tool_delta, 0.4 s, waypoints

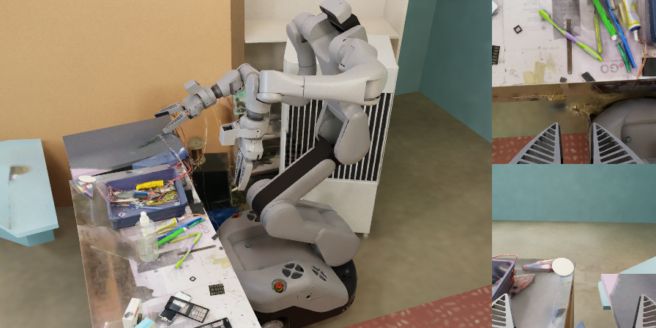R -337 1074 1862, -86 37 -35, -38 -1 93, 119. L -19 1016 1377, -19 98 -6, -29 0 96, 30. Base. Camera 1254, 0 56 83, 100 0 0

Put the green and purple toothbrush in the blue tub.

R500500500500500500500 L500500500500500500501 B516490500
